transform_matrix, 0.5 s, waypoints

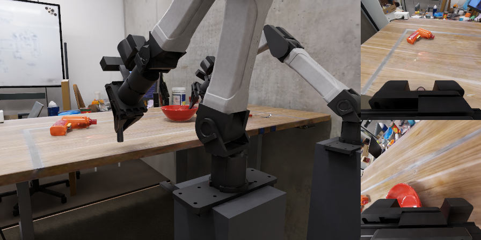R 591 -136 39, 63 28 -73, -16 -87 -47, 39. L 342 310 56, 79 14 -60, 17 -99 0, 15. Camera -309 571 202, 80 -57 -18, -58 -82 0
right matrix: 0.760 -0.160 0.630 0.591 -0.412 -0.868 0.276 -0.136 0.503 -0.469 -0.726 0.039; gripper: 0.039
left matrix: 0.595 0.170 0.786 0.342 0.103 -0.985 0.136 0.310 0.797 0.000 -0.603 0.056; gripper: 0.015

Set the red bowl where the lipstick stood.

right matrix: 0.762 -0.162 0.627 0.590 -0.411 -0.868 0.277 -0.137 0.500 -0.469 -0.728 0.037; gripper: 0.041
left matrix: 0.585 0.171 0.793 0.361 0.103 -0.985 0.137 0.305 0.804 0.002 -0.594 0.074; gripper: 0.000
